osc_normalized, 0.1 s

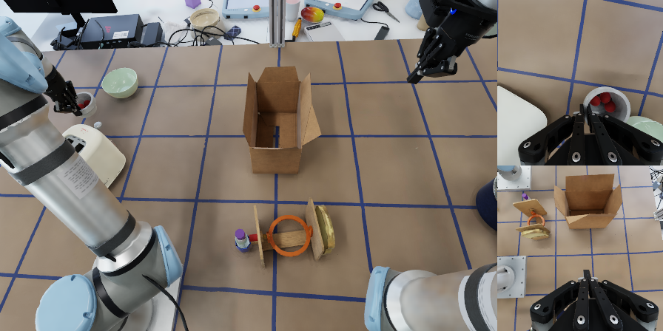R 486 -301 312, 1 26 -97, 100 -3 0, 0. L 593 675 88, 0 0 -100, 99 17 0, 8. Camera 1 -2 775, 49 10 -87, 6 -100 -8

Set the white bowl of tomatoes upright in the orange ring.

[0.000, 0.000, 0.000, 0.000, 0.000, 0.000, 1.00, 0.000, -0.001, 0.002, 0.000, 0.000, 0.000, 1.00]
